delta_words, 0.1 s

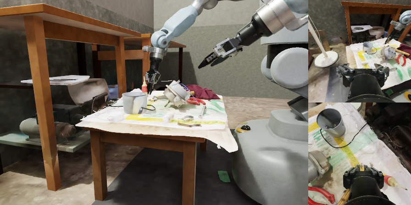R -28 182 1139, -20 96 -17, -66 0 75, 17. L 153 26 643, -66 59 46, 55 -3 83, 104. Camera 230, 0 20 98, 100 1 0

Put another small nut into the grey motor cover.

R left 2 down 11 near 2 close 1
